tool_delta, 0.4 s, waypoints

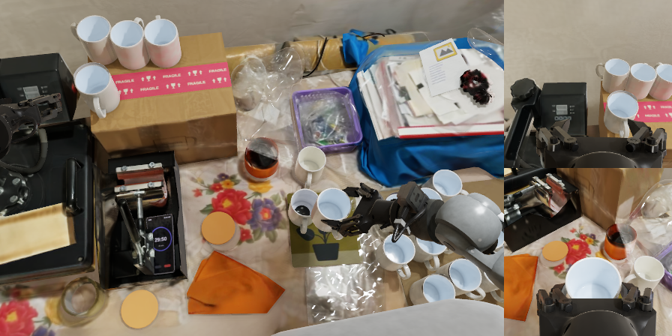R 179 874 311, -59 73 34, 51 1 86, 78. L -397 624 432, -9 64 76, 99 0 12, 88. Camera 1087, 0 91 42, 100 0 0

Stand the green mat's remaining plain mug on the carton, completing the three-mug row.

R606548492496500502482 L500500500500500500501
